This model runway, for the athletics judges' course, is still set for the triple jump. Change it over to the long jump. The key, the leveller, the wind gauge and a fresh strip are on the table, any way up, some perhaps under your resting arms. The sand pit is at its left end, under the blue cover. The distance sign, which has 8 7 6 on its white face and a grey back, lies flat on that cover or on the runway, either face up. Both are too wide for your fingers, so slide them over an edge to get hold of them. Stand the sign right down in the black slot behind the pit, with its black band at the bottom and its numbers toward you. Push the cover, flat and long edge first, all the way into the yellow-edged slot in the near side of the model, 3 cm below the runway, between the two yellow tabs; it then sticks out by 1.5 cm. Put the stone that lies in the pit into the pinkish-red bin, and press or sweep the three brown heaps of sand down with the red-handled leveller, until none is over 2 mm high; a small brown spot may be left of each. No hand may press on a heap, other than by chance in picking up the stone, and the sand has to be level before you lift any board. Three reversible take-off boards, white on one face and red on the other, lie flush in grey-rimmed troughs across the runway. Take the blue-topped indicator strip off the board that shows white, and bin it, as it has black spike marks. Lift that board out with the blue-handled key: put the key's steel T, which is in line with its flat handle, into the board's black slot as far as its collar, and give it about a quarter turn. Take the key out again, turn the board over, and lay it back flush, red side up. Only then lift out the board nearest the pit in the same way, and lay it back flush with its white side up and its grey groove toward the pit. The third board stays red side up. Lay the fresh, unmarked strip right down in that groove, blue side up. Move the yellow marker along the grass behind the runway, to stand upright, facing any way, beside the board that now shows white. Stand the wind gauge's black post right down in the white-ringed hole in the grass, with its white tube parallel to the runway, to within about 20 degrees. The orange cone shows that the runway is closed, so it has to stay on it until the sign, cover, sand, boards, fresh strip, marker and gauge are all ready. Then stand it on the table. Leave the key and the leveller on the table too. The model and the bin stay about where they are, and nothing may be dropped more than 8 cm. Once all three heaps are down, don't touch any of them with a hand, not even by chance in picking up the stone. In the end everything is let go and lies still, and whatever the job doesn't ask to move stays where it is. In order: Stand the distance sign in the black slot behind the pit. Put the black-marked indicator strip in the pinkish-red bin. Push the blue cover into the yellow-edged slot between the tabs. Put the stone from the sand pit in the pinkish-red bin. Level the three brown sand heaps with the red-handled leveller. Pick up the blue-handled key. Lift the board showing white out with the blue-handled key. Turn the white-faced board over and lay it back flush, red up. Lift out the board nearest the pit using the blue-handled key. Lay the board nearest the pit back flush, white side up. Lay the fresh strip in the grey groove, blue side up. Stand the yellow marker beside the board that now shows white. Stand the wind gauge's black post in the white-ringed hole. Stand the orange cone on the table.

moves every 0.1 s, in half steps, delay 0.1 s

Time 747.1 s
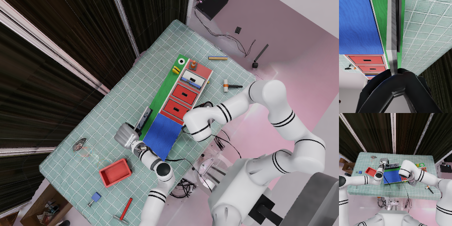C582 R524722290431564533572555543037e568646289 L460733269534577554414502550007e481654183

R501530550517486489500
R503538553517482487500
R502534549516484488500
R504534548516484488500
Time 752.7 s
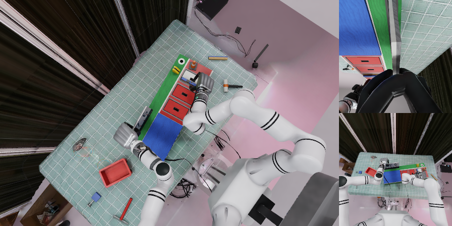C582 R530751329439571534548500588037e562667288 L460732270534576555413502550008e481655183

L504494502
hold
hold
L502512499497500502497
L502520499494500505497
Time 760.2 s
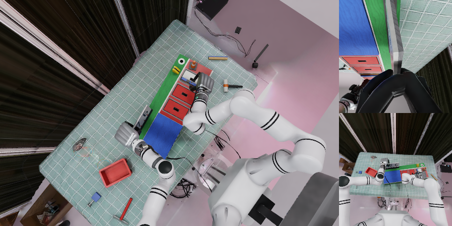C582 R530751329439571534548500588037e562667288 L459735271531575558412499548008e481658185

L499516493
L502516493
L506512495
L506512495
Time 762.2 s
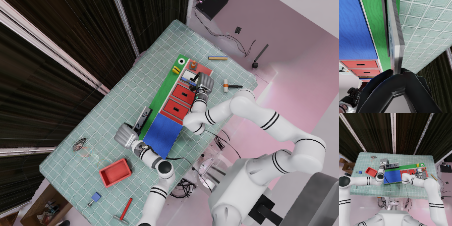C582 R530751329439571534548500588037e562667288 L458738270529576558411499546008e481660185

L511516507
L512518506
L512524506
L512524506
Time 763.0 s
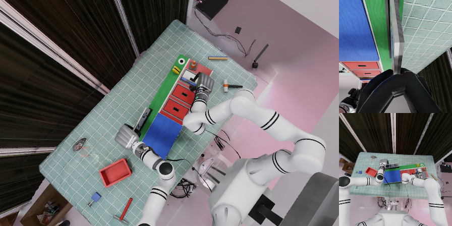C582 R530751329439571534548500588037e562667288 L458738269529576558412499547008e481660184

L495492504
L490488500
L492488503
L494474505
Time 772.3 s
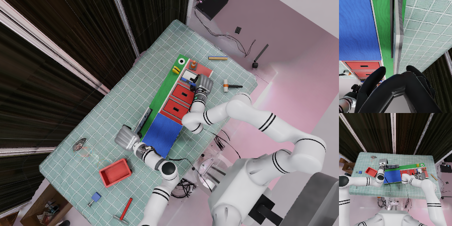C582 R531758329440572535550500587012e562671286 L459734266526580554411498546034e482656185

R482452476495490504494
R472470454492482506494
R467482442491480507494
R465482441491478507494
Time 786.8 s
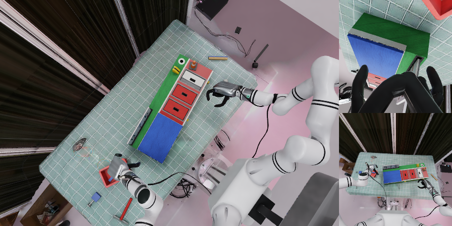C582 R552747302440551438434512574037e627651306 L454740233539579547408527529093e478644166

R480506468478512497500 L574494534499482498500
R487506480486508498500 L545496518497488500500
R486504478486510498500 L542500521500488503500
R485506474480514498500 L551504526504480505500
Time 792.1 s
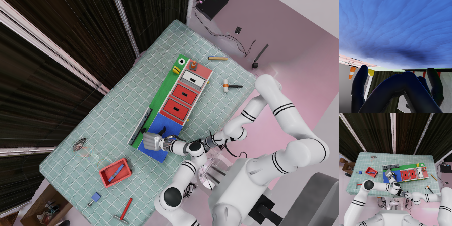C582 R515761244400500497500600500038e594686304 L482755270508559580402521494094e501672207

L538504478
L543504477
L541504478
L530504487
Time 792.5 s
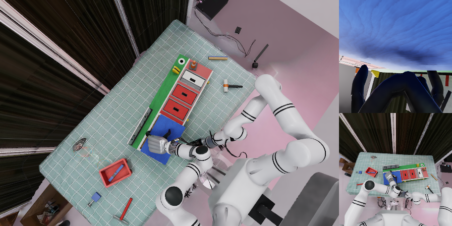C582 R515761244400500497500600500038e594686304 L490756266508559580402521494094e501673208

L512500496
L504498499
L498468501
L491440505
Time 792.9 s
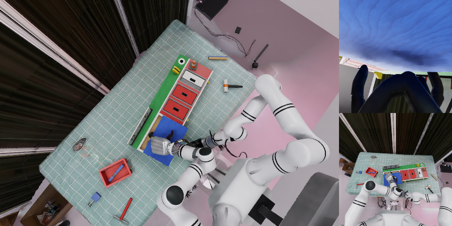C582 R515761244400500497500600500038e594686304 L491755265509560580403522494094e502672208

L488450507
L497480502
L504498499
hold
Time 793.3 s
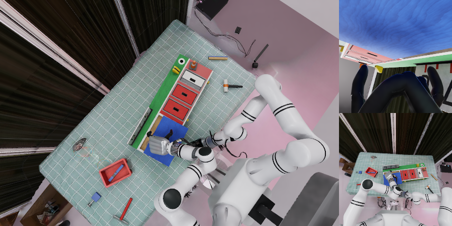C582 R515761244400500497500600500038e594685304 L490748266508559580403522494094e500668208

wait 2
R491498512
R484496522500498500500
R482496529
R487498523503498500500
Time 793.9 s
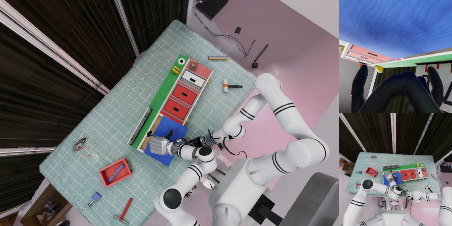C582 R513761247400500496500600499038e593683305 L490748266508559580403522494094e500668208

R489500511
R486500505
R486500501
R486500498
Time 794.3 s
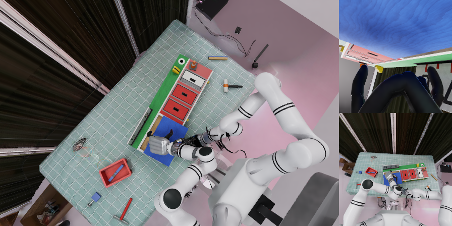C582 R510761249400500496500600501038e591680305 L490748266508559580403521494094e500668208

R485498497
R489498499
R494498499500500500460
R500500500500500500460
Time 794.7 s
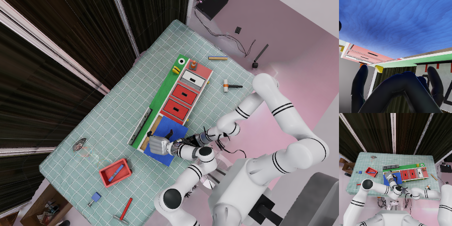C582 R508760249400500496500600500027e589680304 L490748266508559580403521494094e500668208

R500500500500498500488
hold
hold
hold
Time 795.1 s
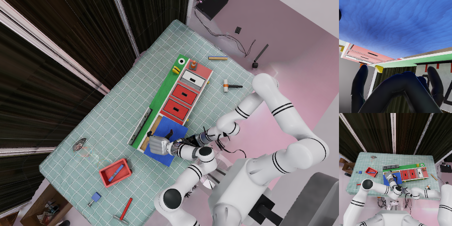C582 R508760248400500495500600500007e589679304 L490748266508559580403521494094e500668207

hold
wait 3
L496480485500516503460
L495458471499530506460
R501472502 L483450465500534510474
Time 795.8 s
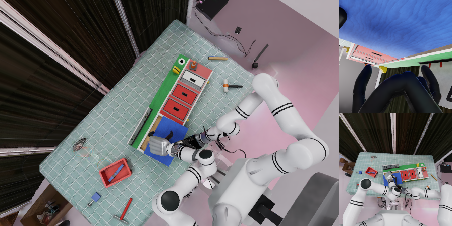C582 R508760249400500495500600500007e588678304 L491746264514560579402521502068e497666205

R502444503499502498499 L483454468501536512500
R516440521497502490499 L482466474503530510500
R534452537497500480499 L481474479502524509500
R540460548497502477499 L485480481501524507500
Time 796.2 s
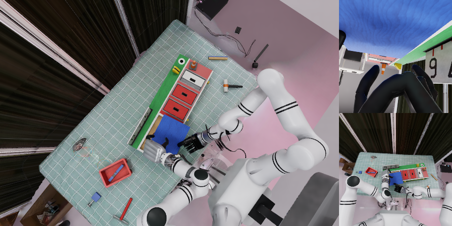C582 R512751252401508494508600500007e587662304 L487737257528561574404513526052e488657195

R545464541495502484499 L484482482502522509500
R554470537494504489499 L481486482503520510500
R561478536498508491499 L482486484503520510500
R533486523497504492499e549488515 L489494489501512504500
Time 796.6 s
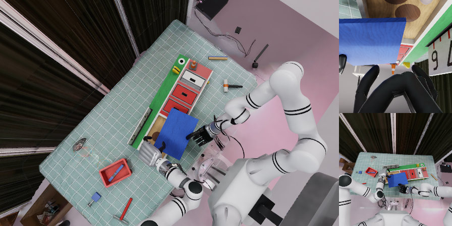C582 R522745259402516494516599498007e588642301 L485733255535562570408507539052e484653188

R514492512496498495499e547512522 L495498494500506503500
R533494520489508493499 L493498491499512506500
R559494527494504495499 L485494484500518510500
R571496533496502495499 L480492480501518512500
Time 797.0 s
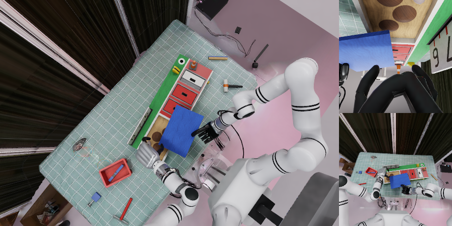C582 R528743262402519491519598497007e598642304 L483732253538563568412503547052e482651183

R548496523 L487496487502512509500
R549502520 L487498487502512509500
R559504520498500504499 L487498483501516512500
R571508529 L482498476501518514500
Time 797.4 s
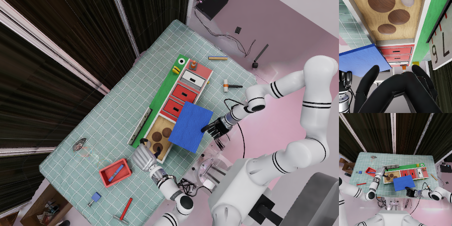C582 R540743267402519490519598496007e613643306 L480731250540565564417495556052e479650177

R548506523 L488500484500514510500
R546508523498502504499 L489502483500512510500
R554514524499500508499e587532485 L490502480500516513500
R569524533498506504499 L486502473499516516500
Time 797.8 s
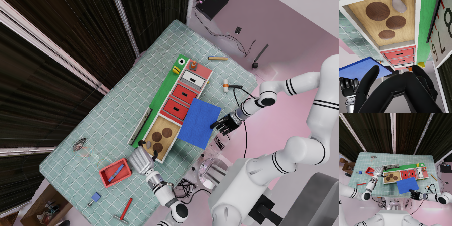C582 R551745272402515489516599497007e628646304 L477730247541568561424488564052e478649171

R545516518 L491502479500512510500
R538522526499504506499 L494502476499510511500
R540528532501502512499 L497502470499512516500
R551538539499508511499 L496500465501514517500
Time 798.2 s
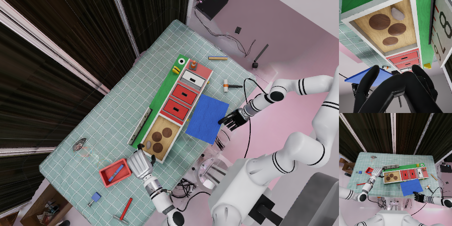C582 R561749278401511489511599498007e641652300 L476730242539572557432481571052e477650165

R533526523498506507499 L498502474500510513500
R519532528498508507499 L504498466498508514500
R511538534503506510499 L512498457497510515500
R513542536502508509499 L513498455495508514500
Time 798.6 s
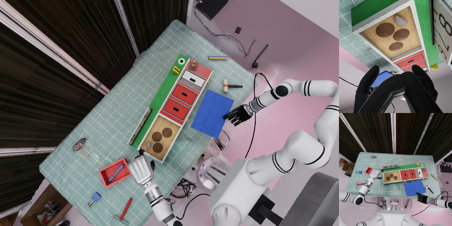C582 R568756285400505492505600499007e651661295 L476730236535577553440474576052e476651160

R508532524501506507499e524556476 L510498464499506511500
R505520516499506506499e518540481 L507498477501504507500
R501520507 L504502489
R495520504 L503502498
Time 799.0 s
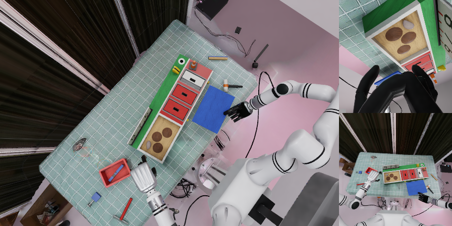C582 R570762290400501496501600501007e655671292 L478729230532580551445471579052e476652156

R496518501500500503499
R497516500
R497514500
R497512500
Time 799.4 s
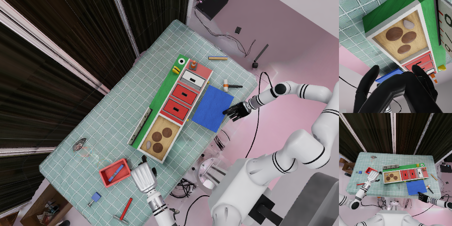C582 R570766291400500496500600501007e654675291 L478729230532580551445471579052e475653156

R496512498
R497512500
R496510498500500503499
R498506497
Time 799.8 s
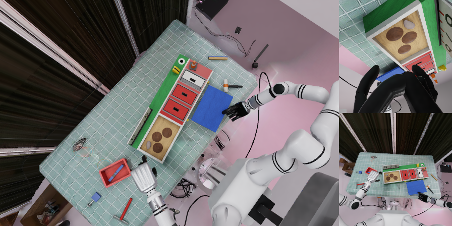C582 R569768292400500496500600501007e654677291 L478729230532580551445471579052e475653156

hold
hold
hold
R490498503498504501499
R483500508496506501499
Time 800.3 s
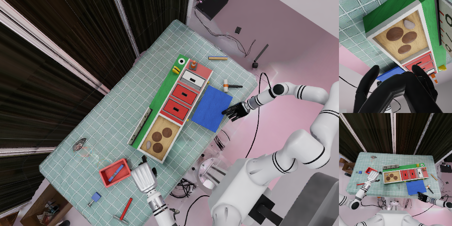C582 R569769292400499498499600501007e654678291 L478729230532580551445471579052e475653156

R481500508
R484500505
R485500504
R485500504
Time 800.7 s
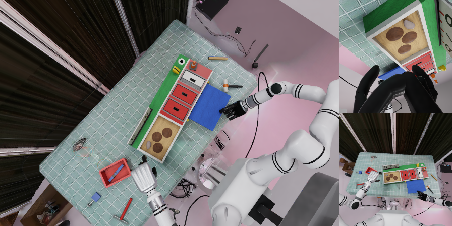C582 R566769294400499499499600500007e652679293 L478729230532580551445471579052e475653156

R485498504
R485498507
R491500505
R494500502
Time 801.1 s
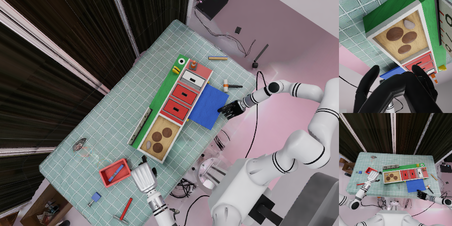C582 R564769295400499499499600500007e650680294 L478729230532580551445471579052e475653156

hold
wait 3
R476502511
R454504523
R441502531
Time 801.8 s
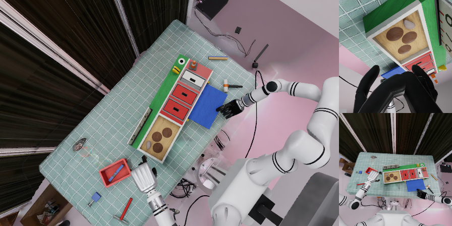C582 R559769297400499499499600499007e646681296 L478729230532580551445471579052e475653156

R441500531
R439500532
R439498532
R438498531
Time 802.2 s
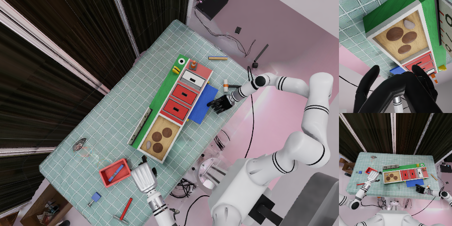C582 R549770303400499499499600499007e638683301 L478729230532580551445471579052e475653156

R438498531e447524511
R462498519500500500533e470520503
R488500504500498500533
R502502499500498500521
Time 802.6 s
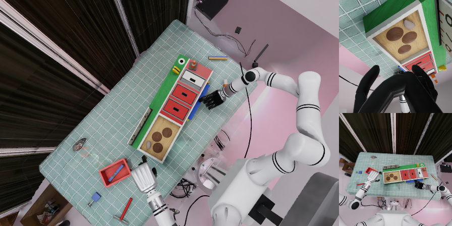C582 R539769308400499499499600499026e630687303 L478729230532580551445471579052e475653156

R502502499500500500506
hold
hold
hold
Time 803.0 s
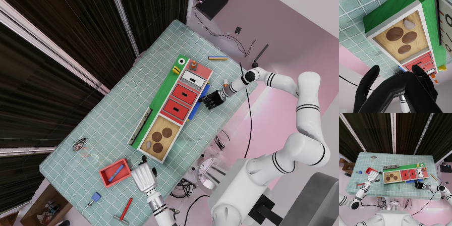C582 R539769308400498499498600499028e630687303 L478729230532580551445471579052e475653156

R521500488
R537500479
R544502481
R528500491
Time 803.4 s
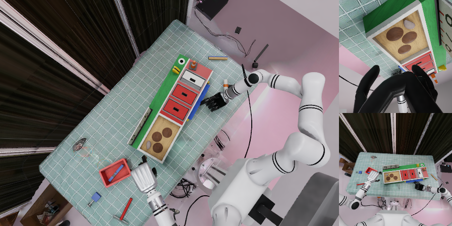C582 R544769305400498499498600499028e634686302 L478729230532580551445471579052e475653156

R512500499502500499469
R503500500501500502469
R501500502501500502492
hold
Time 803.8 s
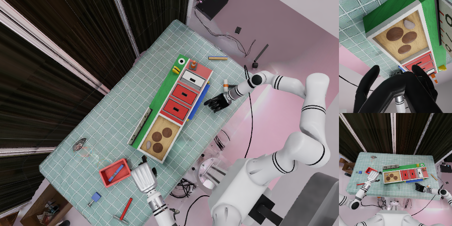C582 R546770304400498499498600500000e636686301 L478729230532580551445471579052e475653156

hold
hold
R489498506
R480498510
R479498509
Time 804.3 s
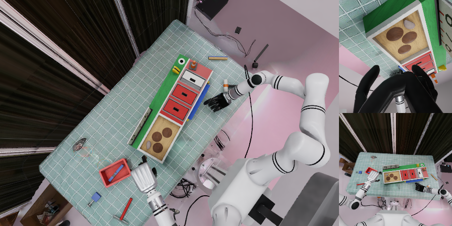C582 R545770305400498499498600500000e636686301 L478729230532580551445471579052e475653156

R487500503
R491500502
R488500504
R486498505
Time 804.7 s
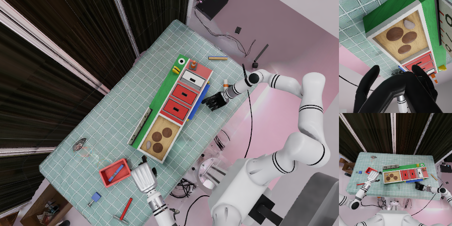C582 R542770307400498499498600500000e633686302 L478729230532580551445471579052e475653156

R485500507
R488500504
R493500501
R494500502
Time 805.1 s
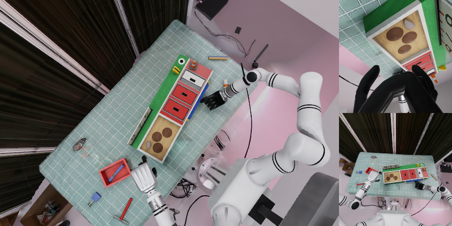C582 R541770307400499499499600499000e631687302 L478729230532580551445471579052e475653156

R494500502
R494500502
R494500502
R494500502
R494500502
R494500502
R494500502
R494500502
R494500502
R494500502
R494500502
R520490490503500500500 L500512513493506513500
R544480478506498498500 L501526527484514525500
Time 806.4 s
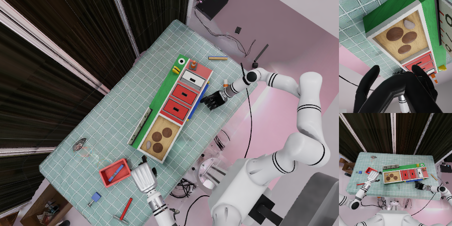C582 R541769306400498499498600500000e632684303 L478730230529582549448471580051e476654159

R549480495517492489500 L507530538482516529500
R536484517528490484500 L507530538482516529500
R522480528535486483500 L508530537484516528500
R521482527536482482500 L504528535482516529500
